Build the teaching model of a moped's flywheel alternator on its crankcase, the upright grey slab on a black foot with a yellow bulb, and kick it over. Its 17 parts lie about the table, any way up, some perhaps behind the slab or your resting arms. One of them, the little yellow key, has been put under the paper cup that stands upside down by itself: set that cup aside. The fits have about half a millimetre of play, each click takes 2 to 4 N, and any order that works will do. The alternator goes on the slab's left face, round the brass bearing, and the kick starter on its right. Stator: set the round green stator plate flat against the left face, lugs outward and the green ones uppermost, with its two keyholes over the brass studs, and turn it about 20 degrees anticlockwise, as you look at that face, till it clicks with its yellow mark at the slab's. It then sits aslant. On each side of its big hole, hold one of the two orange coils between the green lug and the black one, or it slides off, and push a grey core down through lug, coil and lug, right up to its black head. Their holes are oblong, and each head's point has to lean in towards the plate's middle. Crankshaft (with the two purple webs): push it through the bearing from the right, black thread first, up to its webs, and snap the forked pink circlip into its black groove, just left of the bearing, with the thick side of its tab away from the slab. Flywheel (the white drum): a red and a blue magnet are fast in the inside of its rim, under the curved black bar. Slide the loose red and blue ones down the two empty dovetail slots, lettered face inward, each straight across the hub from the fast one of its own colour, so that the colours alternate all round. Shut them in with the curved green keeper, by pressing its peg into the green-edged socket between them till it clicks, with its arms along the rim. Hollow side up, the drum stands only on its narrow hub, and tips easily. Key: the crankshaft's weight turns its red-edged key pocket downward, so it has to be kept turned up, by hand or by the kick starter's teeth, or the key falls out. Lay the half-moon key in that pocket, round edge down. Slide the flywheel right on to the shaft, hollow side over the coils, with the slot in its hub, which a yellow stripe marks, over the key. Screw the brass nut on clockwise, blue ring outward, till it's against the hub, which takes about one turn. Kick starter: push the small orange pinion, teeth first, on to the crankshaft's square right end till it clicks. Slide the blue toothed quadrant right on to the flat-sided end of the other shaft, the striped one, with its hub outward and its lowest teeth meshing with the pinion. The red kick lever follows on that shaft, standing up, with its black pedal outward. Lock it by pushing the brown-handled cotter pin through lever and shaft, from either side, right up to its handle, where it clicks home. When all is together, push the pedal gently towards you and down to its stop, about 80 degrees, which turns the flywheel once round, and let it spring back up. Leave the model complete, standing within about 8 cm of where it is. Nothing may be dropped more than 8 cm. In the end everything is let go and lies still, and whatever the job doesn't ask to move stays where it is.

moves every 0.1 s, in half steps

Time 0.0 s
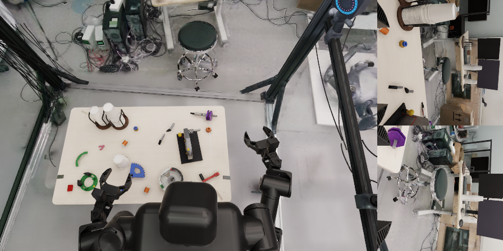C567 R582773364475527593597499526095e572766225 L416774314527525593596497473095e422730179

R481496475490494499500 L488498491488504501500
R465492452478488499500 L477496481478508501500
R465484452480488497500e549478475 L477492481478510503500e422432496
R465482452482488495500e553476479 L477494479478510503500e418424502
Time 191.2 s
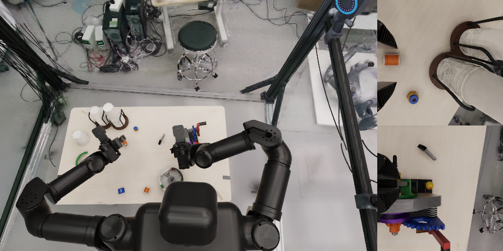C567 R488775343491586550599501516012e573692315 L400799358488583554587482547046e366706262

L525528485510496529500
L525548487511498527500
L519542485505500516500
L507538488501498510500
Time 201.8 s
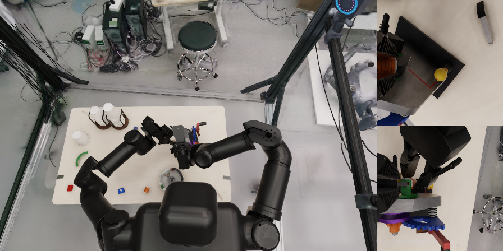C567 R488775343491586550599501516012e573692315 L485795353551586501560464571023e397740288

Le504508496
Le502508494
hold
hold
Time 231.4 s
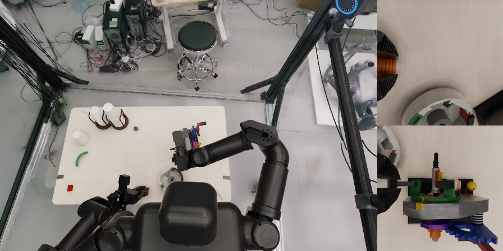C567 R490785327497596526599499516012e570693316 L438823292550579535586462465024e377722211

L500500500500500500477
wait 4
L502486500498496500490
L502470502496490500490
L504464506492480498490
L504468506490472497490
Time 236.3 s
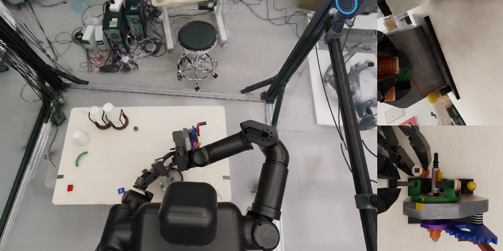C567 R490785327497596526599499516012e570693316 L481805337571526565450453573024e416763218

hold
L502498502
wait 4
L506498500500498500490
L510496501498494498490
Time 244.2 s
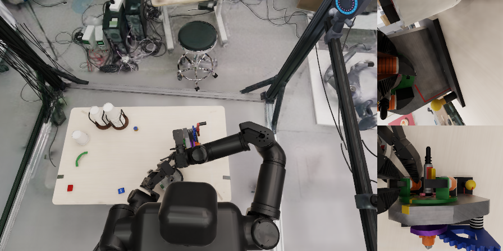C567 R489792331497597525599499515012e570700316 L488804338568526568446454571024e415763219

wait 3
R498498500500500500514
R500498500500500500506
R500500500
hold
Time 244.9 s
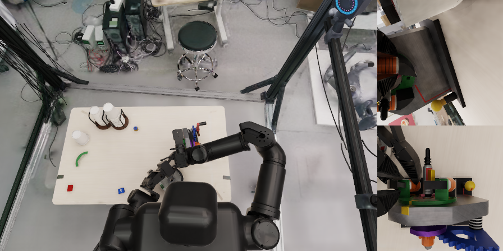C567 R489792331497597525599499515018e570700316 L489804338568526568446454571024e415763219

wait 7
L500500502
L500498504
L500500502
L502500500
hold
L500500498
L498500498
L498500500
L498498502e490498505
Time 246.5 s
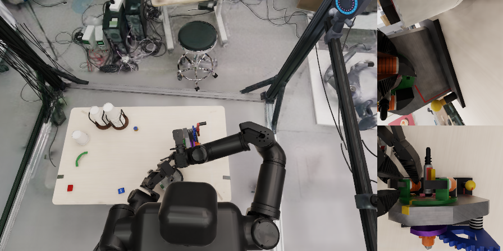C567 R489792331497597525599499515018e570700316 L489804338568526568446455571024e415763220

L500498504e490498505
L502500502
L504500500
L502500498
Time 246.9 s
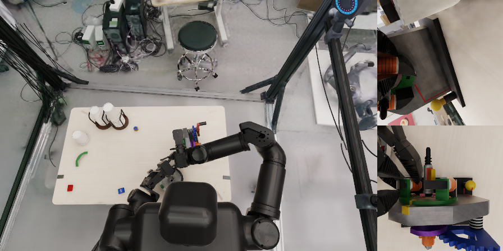C567 R489792331497597525599499515018e570700316 L489804338568526568446455571025e414763220

L500502496
L498500498
hold
hold
L500500500
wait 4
L500500500500500500514
L500500500500500500511
L500500500500500500509
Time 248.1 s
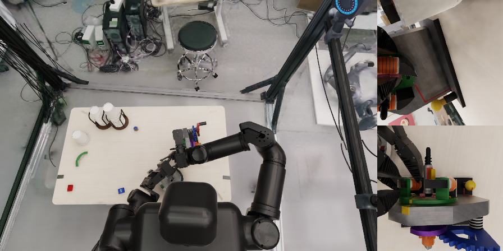C567 R489792331497597525599499515018e570700316 L489804338568526568446455571034e414763220

hold
hold
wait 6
R501478488 L489496489
R503456476 L479492479
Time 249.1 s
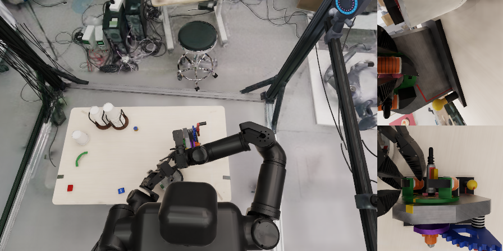C567 R490790329498597525599499515018e570699316 L488803336569526568446455571035e413762219

R501456478 L461480474
R501468486 L451466473
R500486494 L445456483
R500492500 L446452491e488478467
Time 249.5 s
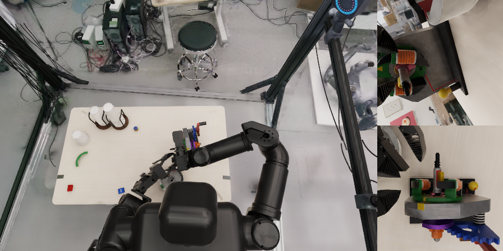C567 R490785327497597525599499516018e572697316 L479796332569526568447455572035e407757213

L448450499e500482470
Re498486500 L444454501506500504500
Re498486500 L440456503512504507500
L454474503519510513516
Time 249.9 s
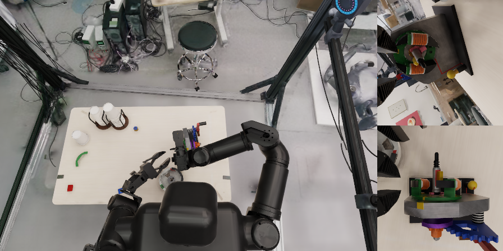C567 R490785327497597525599499515018e571695316 L469786332570524567450449570037e404753210

R500500500502498502500 L468488506527512518516e487500511
R496508492506488504520 L476500505529514520512e493504516
R499514484510480505520 L476502505529514518505
R500534466510474503516 L476504505527514518500
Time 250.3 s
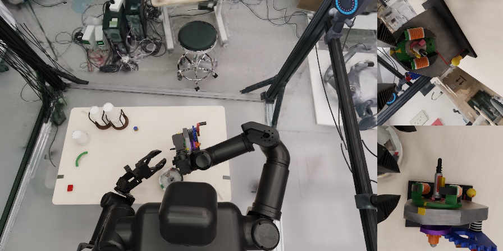C567 R489787325491595530597501525034e572696316 L465785332574519564465429562051e400753213

R496550456512472505507 L476508503523512517500
R498548458508478502500 L482506503517508513500
R500552458508480502500 L484506501515508511500
R494554464512478505500 L484506501517510511500
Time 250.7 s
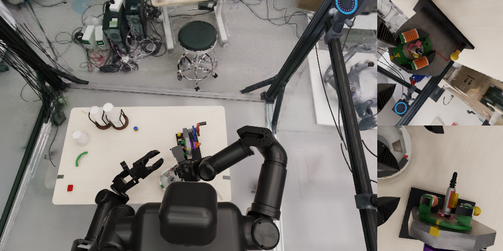C567 R487796318483591536591501541038e571701315 L462786331578518560477419554051e397752218

R499566450508478502500 L480508501519510513500
R498566456512474507500e503562490 L476508499523512515500
R498570460516470509500e513568485 L472510496527514516500
R508552472508482504500 L476508501517508511500
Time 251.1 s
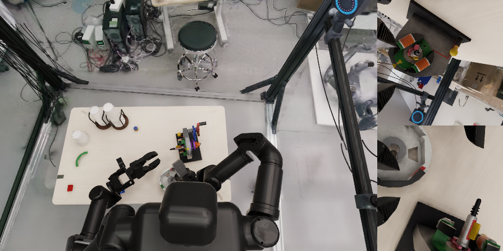C567 R486808310471587541582501558038e571711314 L458788330581516556490409541051e393752222

R507522486 L476510501517508513500
L474512495525514515500
L464516496529514518500
Re512514493 L464516494529514518500
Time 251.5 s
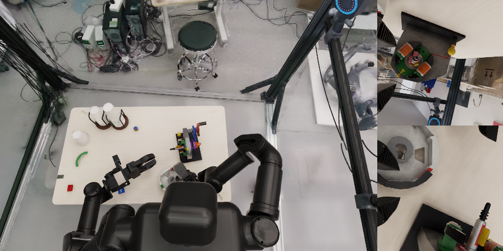C567 R487810309470587540581501559038e572713314 L453791328585516551503403524051e391751226

Re514516493 L464516492529514518500
L462516492531514520500
L462516490531514520500
L465516486529516518500
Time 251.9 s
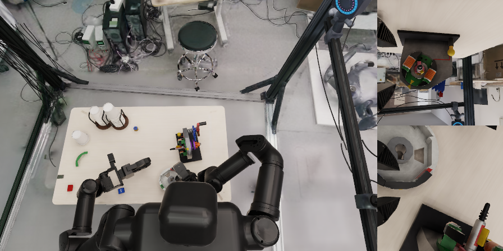C567 R486809309470587540581501559038e573714313 L446794326588517544518402501051e389750228

L465518484529516518500
L463522480529516520500
Re508512494 L465522476529516520500
Re510512493 L463524476527516518500
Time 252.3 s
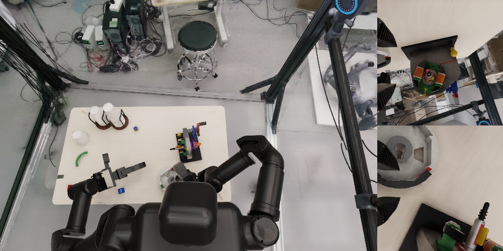C567 R487809309470586540581500559038e574715312 L438798322590520538530408477051e384745228

L463524474527516518500
L461526472527516518500
L460526470529516518500
L458528470529516520500
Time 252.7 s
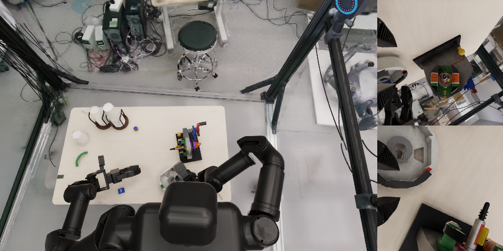C567 R487809309470586540581501559038e575716312 L431803317592524532537420454051e381741227

L458528470527516520500
L456526468527516518500
L454526467527514518500
L454526465527514518500
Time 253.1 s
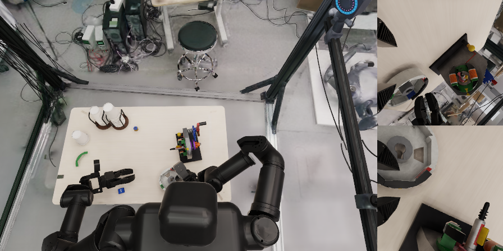C567 R487809309470586540581501559038e575716312 L422808310592530526540437434051e381740225

Re506510494 L454524465529516518500
Re508512494 L452524465529514520500
L450524465529514520500
L450522463529514518500
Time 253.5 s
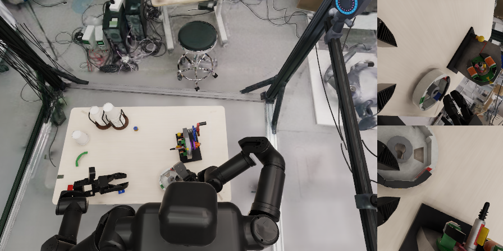C567 R487809309470586540581501559038e576717311 L413812303590538523538459417051e382740224

L450520463529514518500
L448518463529514518500
L452516467525514517500
L457514472521510515500
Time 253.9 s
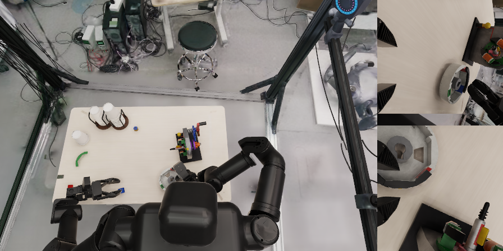C567 R487809309470586540581501559038e576717311 L403816296587544521532480407051e383742224

L465510478519508511500
L481506487510504507500
L484504491508504504500
L485504489510504505500
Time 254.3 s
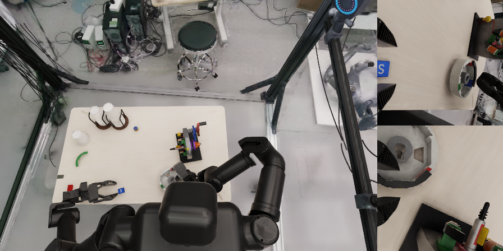C567 R487809309470586540581501559038e576717311 L399817293586547521529490405051e384743225

L483506489510504507500
L487504489508504504500
L486502491506502504500
L486504491506502504500e491494510
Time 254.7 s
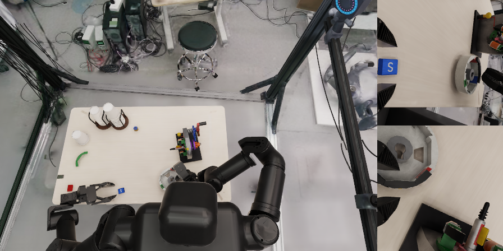C567 R487809309470586540581501559038e576717311 L396817291585548522527496404051e384744226

L486504491508504504500e491494512
Re506510494 L489506489504504504500
Re506510494 L496504496
hold
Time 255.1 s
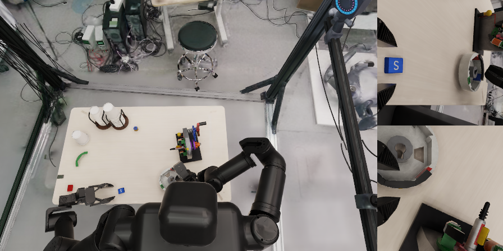C567 R487810309470586540581501559038e577718310 L395818289584549521525499403051e383743227

hold
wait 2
R498506502 L504502500
R498512504 L510504503
R496514504 L514506503
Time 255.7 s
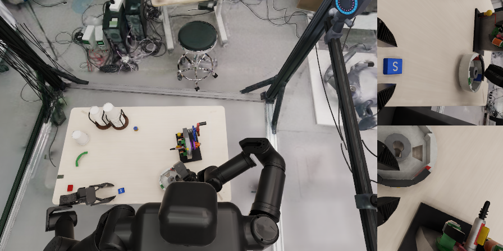C567 R486811310470586541581500558038e576719310 L396819290584550522525500403051e383743227

R494514504 L514508501
R494514504 L514508501
R496514504 L516508503
R496514502 L516506503502500498500
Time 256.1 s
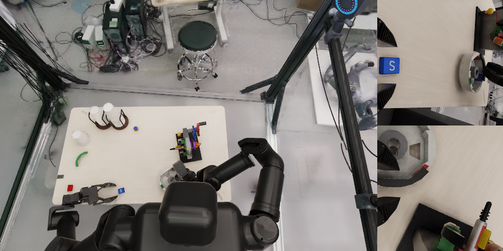C567 R486813312470586541581500558038e575720310 L398820290584550521525500403051e384744227

R496514502 L514506501
R494514502 L514508503e498498502
R496514502 L514508503e496496500
R496514502e498516494 L514506501
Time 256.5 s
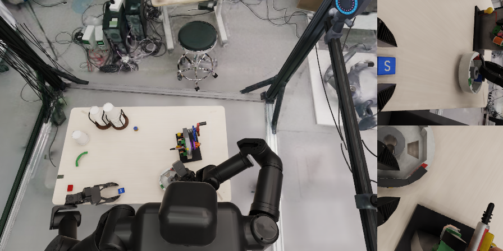C567 R485816313470586541581500558038e574721310 L401821291584549522525500403051e384744227

R496510502e500516494 L512504501
R494510504 L510506501
R494510504 L512508501
R496508502 L510506501
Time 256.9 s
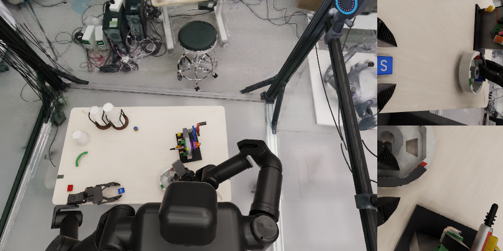C567 R484818314470586541581500558038e574723309 L403823291584549522525500403051e384745227

R496506500 L508504500
R496506500 L508504502
R496504498500500500463 L506502502500500500460
R496502498500500500463 L504500502500500500460
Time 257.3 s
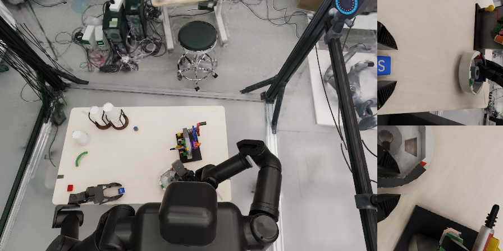C567 R484819314470586541581500558022e574724309 L404823292584549522525500403035e385745227

R498502498500500500472 L502500500500500500460
R498500500500500500487 L500500498500500500474
R498500500500500500487 L500500498500500500474
R498500500500500500487 L500500498500498500474
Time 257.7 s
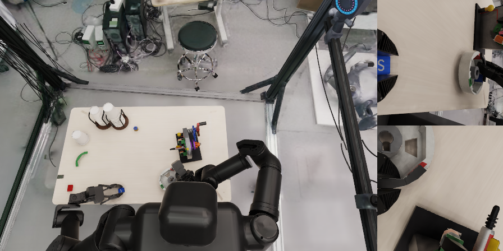C567 R484819314471586541581500558014e573724309 L404823292584549522525501403027e385745227

hold
hold
hold
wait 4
R494478504498502500490 L498484506504502504490
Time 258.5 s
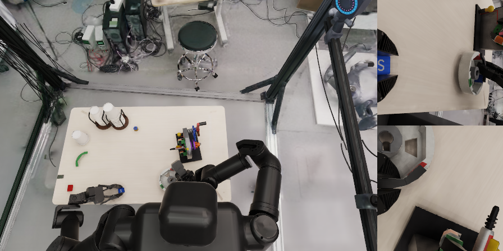C567 R484818314471587540582500558014e572723310 L404823292584549523526501403027e384744226

R488456507496504498490 L495470512506502508490
R461446520496508498490 L489468519511506515490
R442450527496510498490 L487474523515508519490
R447462525496508500490 L489480523513508517490
